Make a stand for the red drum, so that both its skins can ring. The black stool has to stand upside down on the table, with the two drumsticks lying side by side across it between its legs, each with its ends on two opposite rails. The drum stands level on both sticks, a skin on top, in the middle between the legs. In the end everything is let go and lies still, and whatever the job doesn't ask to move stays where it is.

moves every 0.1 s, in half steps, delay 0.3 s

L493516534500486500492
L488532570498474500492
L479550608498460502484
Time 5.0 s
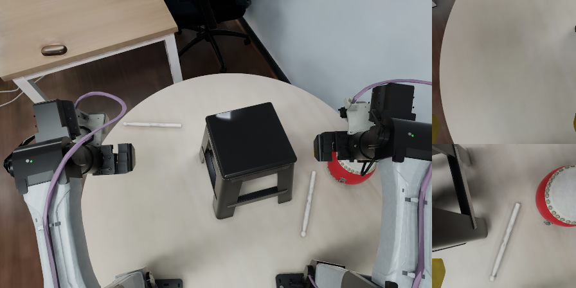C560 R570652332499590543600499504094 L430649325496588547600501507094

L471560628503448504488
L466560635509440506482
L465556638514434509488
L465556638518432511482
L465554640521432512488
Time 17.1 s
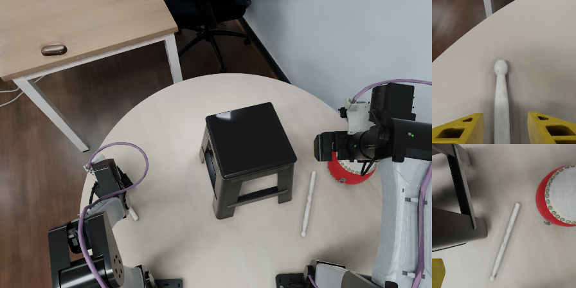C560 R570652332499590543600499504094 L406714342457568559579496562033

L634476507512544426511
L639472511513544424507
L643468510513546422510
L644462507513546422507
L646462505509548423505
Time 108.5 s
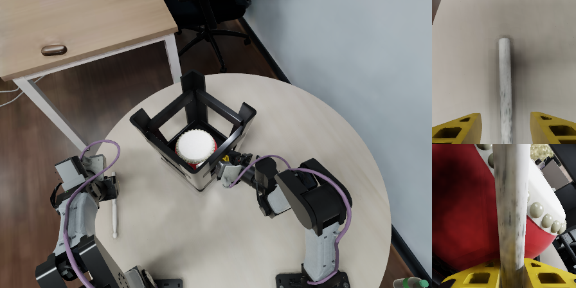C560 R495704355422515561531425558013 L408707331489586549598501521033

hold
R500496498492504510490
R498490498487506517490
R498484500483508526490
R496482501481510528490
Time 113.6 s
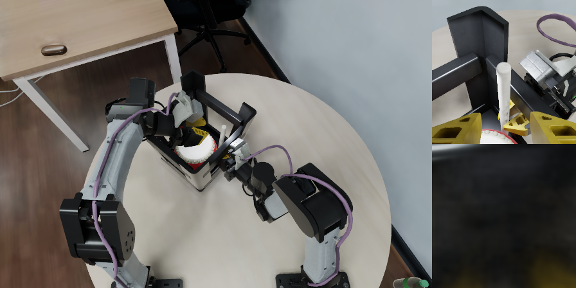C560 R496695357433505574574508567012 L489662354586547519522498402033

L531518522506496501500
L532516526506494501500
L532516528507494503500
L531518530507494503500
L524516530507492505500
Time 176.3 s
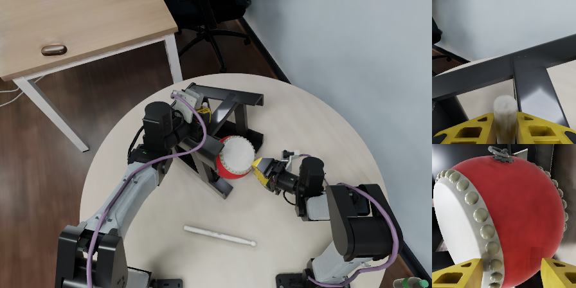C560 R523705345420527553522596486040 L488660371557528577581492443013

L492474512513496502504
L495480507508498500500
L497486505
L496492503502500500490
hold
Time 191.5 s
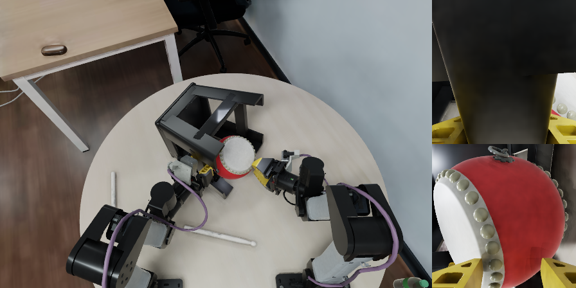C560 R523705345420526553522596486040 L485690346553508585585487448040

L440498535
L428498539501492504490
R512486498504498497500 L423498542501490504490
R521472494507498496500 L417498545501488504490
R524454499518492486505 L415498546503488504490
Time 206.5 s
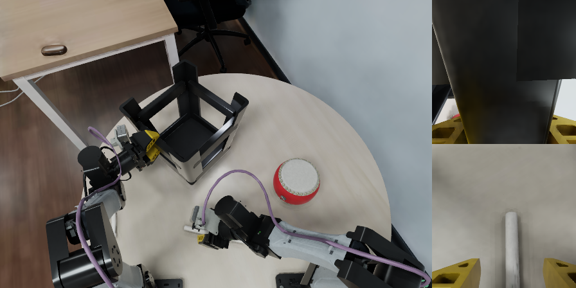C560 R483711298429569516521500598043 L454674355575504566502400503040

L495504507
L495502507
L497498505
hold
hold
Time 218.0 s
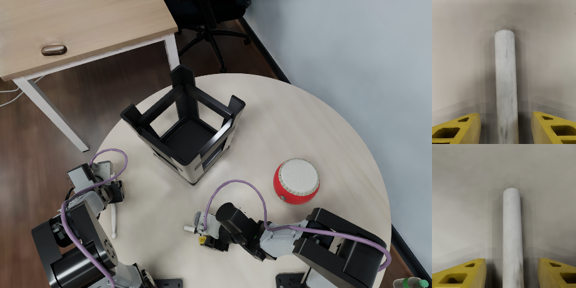C560 R483724299428568516521499598035 L406725335490586550598501519035

R504510497
R504510497
R505510495
R505510495
R507510494
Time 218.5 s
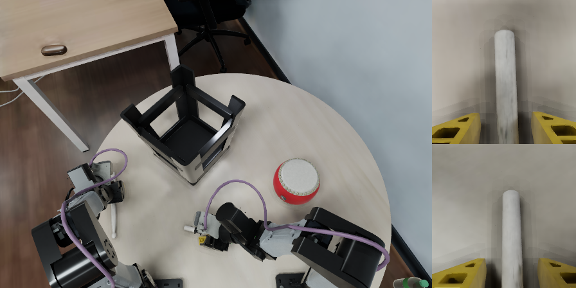C560 R482724299428567516521499598035 L406725335490586550598501519035

R505510495
R505510495
R507510496
R508508498497500495500
R507508496497500495500
R507510494
R507508494497500495472 L500500498500500498473
R507508496497500495472 L500500498500500500473
R506508501499502494487 L500500498500500500487
R507506503
R507506503
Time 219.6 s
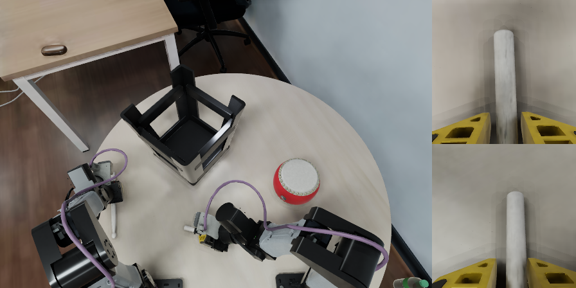C560 R482724298427567515520500598016 L406725335490586550598500519017

R507506503
R503482504 L500484500
R498458502501502496490 L502468502500496500490
R482428504505504495490 L503450505
R462402504510502498490 L502434510502492500504
R428368508517502503490 L496418521506490501500
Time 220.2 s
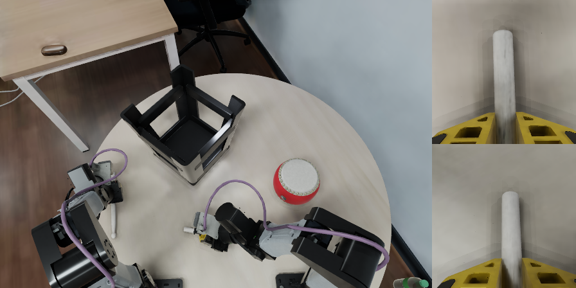C560 R482724298429568515520500598013 L407725335490586550598500519013

R405344513522502510490 L493412524507488503490
R400328518527504511490 L494414522506486501490
R404326520526508509490 L498416521506484501504
R416322527524510509490 L500420518506482499500
R421322534522512510490 L500420518506482501490
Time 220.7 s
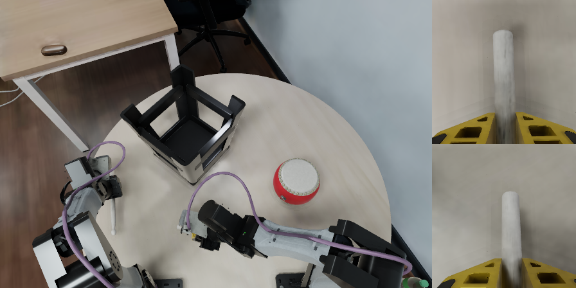C560 R476711298437576519520492598013 L408716336491587549597498522013

R437332550520514508490 L497428517506484501490
R448338555518514509490 L495434515507484503504
R461340571516514509490 L492444512507488503500
R470340582515514511490 L492450510507490503490
R482350604513514514490 L490456510507492505490
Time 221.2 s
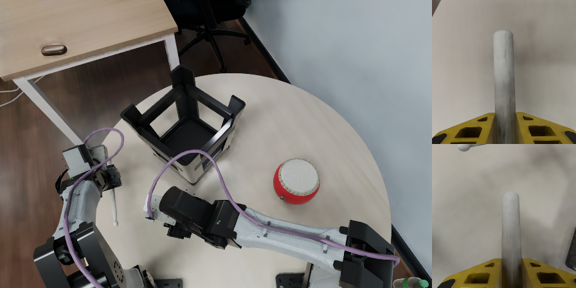C560 R461683304441574532523477595013 L410706339490587549596495529013

R491362614513514516490 L490458512509494506490
R497386625511512516490 L490460512509496506504
R498402629509510516490 L489460515510496508500
R499422635508510519490 L489460515510496508490
R499434635507508523490 L489460515510496508490
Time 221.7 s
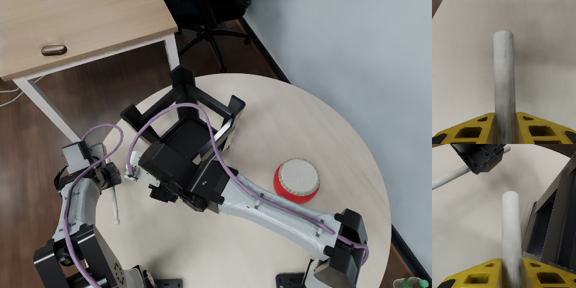C560 R458662323447573543533471590013 L411704339490588547594494533013

R497450633507508525490 L489464515509498506490
R495458634508508527490 L492478510507498505490
R489468635510510529490 L496494503
R485474636510512531490
R483478626513512532490
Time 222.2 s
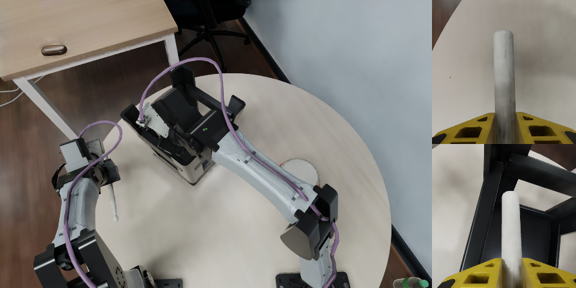C560 R464660352455575549545472585013 L410699340487585550594495534013

R482478620515512534490
R477472597517510535490
R470460584520508537490
R465442560524504536490
R462430544524502536490
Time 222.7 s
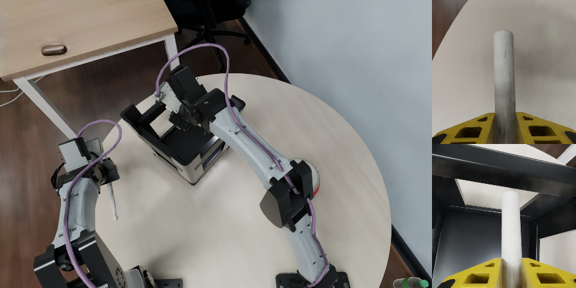C560 R468673375461577550555476580013 L409699340486585551594495534013

R462420534525500534490
R465424530522498530490
R468422525520498529490 L502504498
R468422525520498529490 L502504498
R468422525520498529490
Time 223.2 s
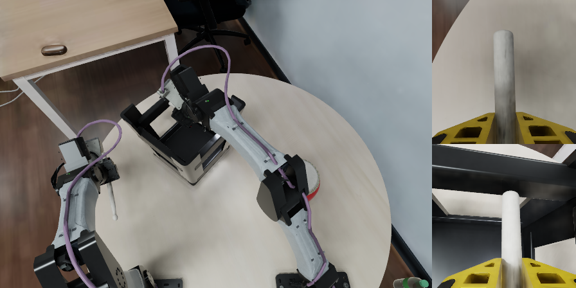C560 R468678381461576552559477577013 L409699341486585551594495534013

R468422525520498529490
R472424524522498526490
R478430523519498523490
R486440519518500517490
R485440517518500517490
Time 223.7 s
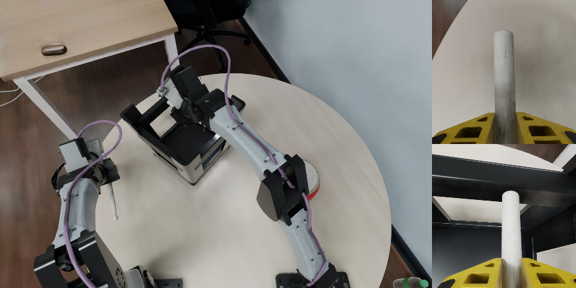C560 R466676382458574553560479577013 L409699340486585551594495534013

R485444515517500513490
R491458508512500508490
R500476500505500503490
R503496493
R505510493
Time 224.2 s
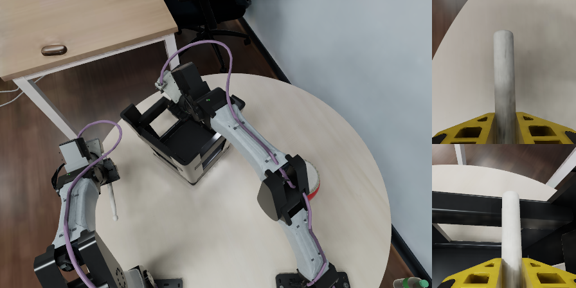C560 R463670385452566558562479576013 L409699340486585551594495534013

R505518493495500495490
R503522495495500495490
R503522495495500495490
R503520495495500495490
R503520495495500495490
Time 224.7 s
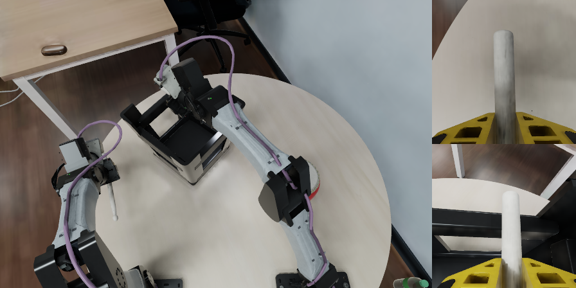C560 R463666385450563560562478575013 L409699340486585551594495534013

R503516495
R504514497
R502510500
R500506502
hold
hold
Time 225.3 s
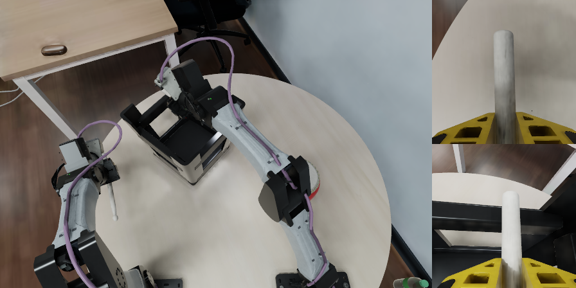C560 R464668384451565558562478576013 L409699340486585551594495534013

hold
R500510500
R501520496500498500490
R501528496
R500514498503496504490
R496490501509496506490
R496496501507496505504
R496498501505496505500
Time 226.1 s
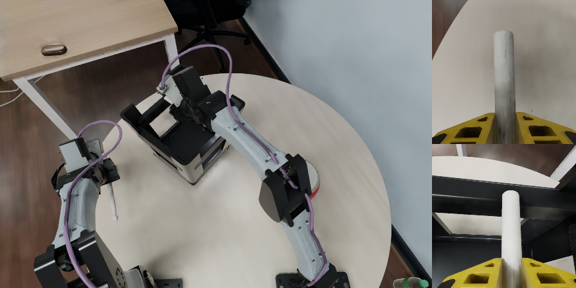C560 R465675383453569556561480576012 L409699340486585551594495534013

R496498501505496503490
hold
hold
hold
hold
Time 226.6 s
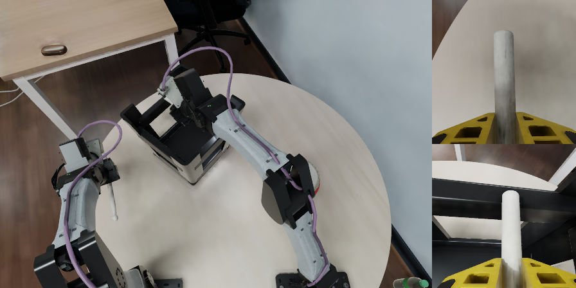C560 R464675384452566557561479576013 L409699340486585551594495534013

hold
hold
hold
hold
hold
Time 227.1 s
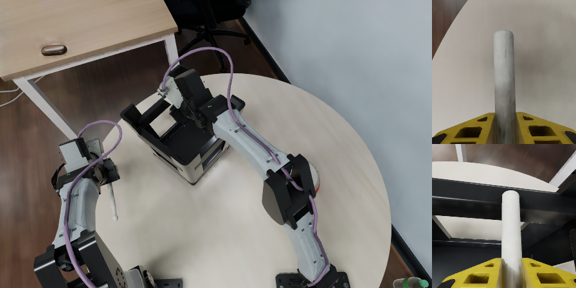C560 R464675383451566557560478577013 L409699340486585551594495534013

R500500502500500500517 L504462511504492497490
R500498502500500500517 L509424525507484494490
R502476500500500500514 L514380538511476492490
R505454495 L511352545517470492490
R524432489498500500500 L518350539514464489490
R542424483498498498500 L524362530511462485490
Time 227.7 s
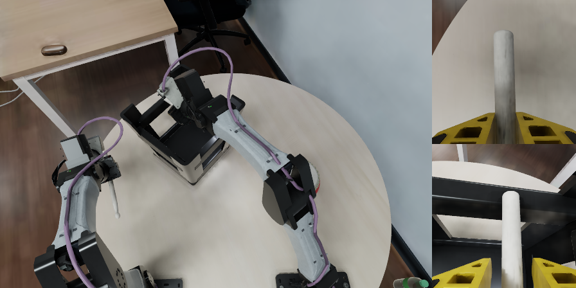C560 R464675383451566557560478577028 L411694343486585551593493537013

R578436472493494493510 L537376531507462482490
R603434463492492491510 L542392536504462479490
R623436453492490491513 L561424547497464476490
R629450443490488490508 L572444551495464475490
R630472439487486488512 L586474554491466477490
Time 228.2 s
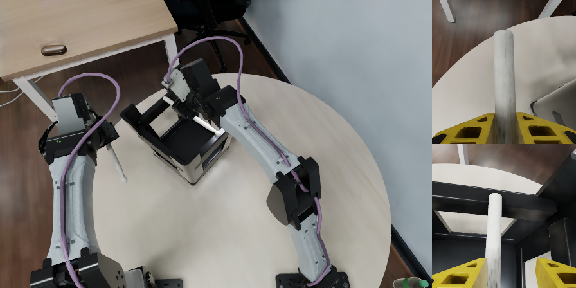C560 R471665382450566556559478578035 L417661355480575563585482549013

R626488438485484489508 L593496557490468482490
R625506434485484489512 L596534550485468487490
R625512432485484489508 L595558548482468491490
R624520428486484491512 L580584531477468497490
R620522429486484493508 L568596521476468501490
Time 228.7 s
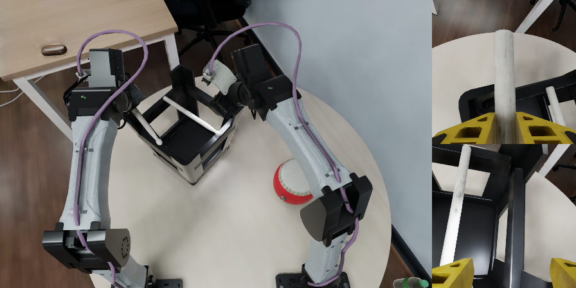C560 R499654375452569553555477580054 L438647369482575563575469558013

R617532425485484495512 L541594502478472504490
R614538426485486495508 L524582495483476506490
R611548422487486497512 L503560493487480507490
R606552421487486498508 L489550498491484506490
R602556420489486498512 L486538503493488506490
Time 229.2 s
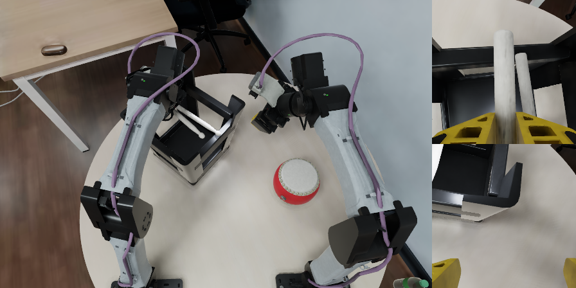C560 R528657365454575548552479583073 L458662375479583551567474570013

R598554421492488500508 L488532502493492506490
R593560418492488502508 L489520504495494505490
R589562417494490501500 L489518504495496507490
R585566417496490503500 L489520504495496507490
R579568417498490502500 L491518504495496507490
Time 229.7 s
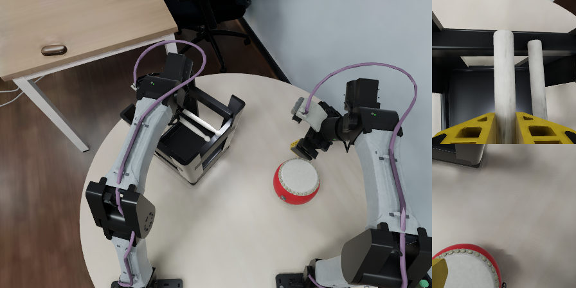C560 R555667352457578545552480583091 L459667374476584548563476574013

R571574418501490504500 L491520504495498505490
R565580417503492505500 L494516501495498503490
R548590425507492507500 L496508499
R538594435512492508500 L496502499
R510600457517490511500 L497498496
